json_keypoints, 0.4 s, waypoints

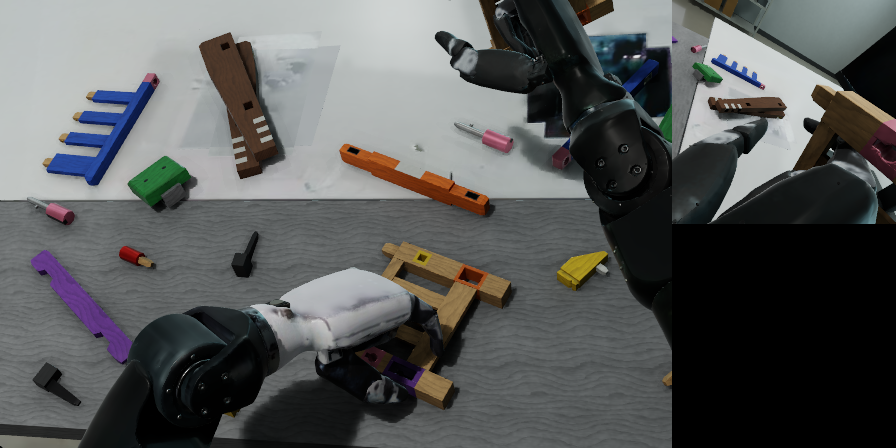R 597 -74 194, 31 94 -16, 82 -18 55, 29, tips 3 88 173, 5 140 185, -7 91 119, -28 92 121, -46 95 119. L 342 -56 25, -19 -46 -87, 83 -55 11, 39, tips 14 98 165, 16 161 170, 22 103 108, 41 105 108, 58 110 105. Camera -27 -184 720, 58 25 -77, 16 -97 -19
{"right": {"points": [559.5, -186.8, 213.7, 577.0, -70.1, 181.0, 616.9, -78.8, 207.8], "thumb": [2.9, 88.2, 173.0], "index": [4.8, 140.2, 185.3], "middle": [-7.3, 90.6, 119.1], "ring": [-27.5, 92.3, 121.5], "little": [-45.9, 95.0, 119.3]}, "left": {"points": [364.6, -0.8, 129.6, 366.7, -72.3, 28.8, 317.9, -39.9, 22.1], "thumb": [13.7, 98.4, 164.9], "index": [16.0, 160.9, 170.3], "middle": [21.7, 102.8, 107.9], "ring": [41.2, 105.4, 108.4], "little": [57.9, 109.9, 104.6]}}

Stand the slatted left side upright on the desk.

{"right": {"points": [560.8, -193.7, 251.8, 574.2, -89.4, 187.7, 616.0, -87.4, 223.4], "thumb": [2.9, 88.3, 173.0], "index": [4.8, 139.8, 185.2]}, "left": {"points": [364.7, -0.8, 129.8, 366.0, -71.7, 28.9, 318.9, -40.5, 22.4], "thumb": [13.7, 98.3, 164.9]}}
